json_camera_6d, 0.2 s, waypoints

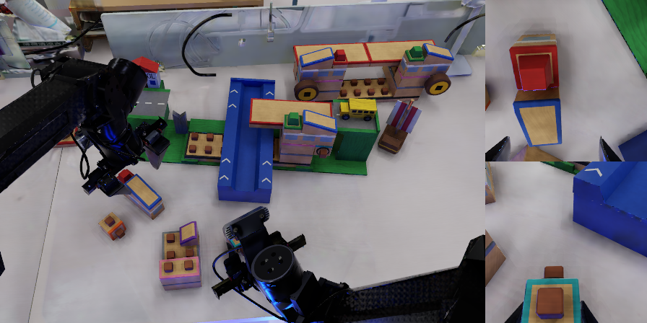R -4 142 720, -46 -32 83, 85 -42 31, 31. L -179 30 731, 9 52 85, 67 -67 34, 61. Camera 710, 1 -56 -83
{"right": {"position": [-0.004, 0.142, 0.720], "rotation": [-0.246, -0.853, -0.461, 0.854, -0.416, 0.313], "gripper": 0.031}, "left": {"position": [-0.179, 0.030, 0.731], "rotation": [-0.741, -0.534, 0.407, 0.666, -0.665, 0.339], "gripper": 0.061}}

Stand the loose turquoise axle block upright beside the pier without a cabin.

{"right": {"position": [-0.003, 0.140, 0.719], "rotation": [-0.244, -0.845, -0.476, 0.856, -0.418, 0.303], "gripper": 0.000}, "left": {"position": [-0.195, 0.032, 0.738], "rotation": [-0.767, -0.536, 0.353, 0.642, -0.623, 0.447], "gripper": 0.062}}
